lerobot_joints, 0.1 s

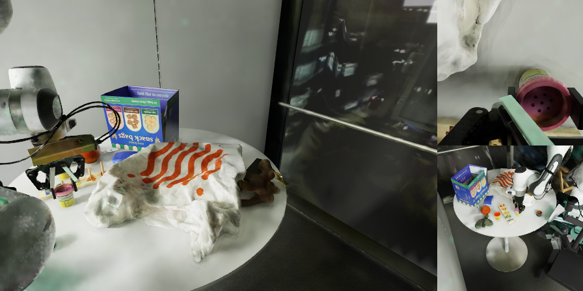R joints 18 3 23 -148 -3 152 -22, 293 -332 45, 0 0 -100, 40 91 0, 51. Camera -342 57 499, 34 -83 -44, -92 -39 3
{"j1.pos": 18.4, "j2.pos": 2.6, "j3.pos": 22.6, "j4.pos": -148.5, "j5.pos": -3.4, "j6.pos": 151.6, "j7.pos": -22.4, "grip.pos": 58}

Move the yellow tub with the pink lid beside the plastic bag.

{"j1.pos": 18.4, "j2.pos": 2.7, "j3.pos": 22.6, "j4.pos": -148.4, "j5.pos": -3.4, "j6.pos": 151.6, "j7.pos": -22.4, "grip.pos": 22}
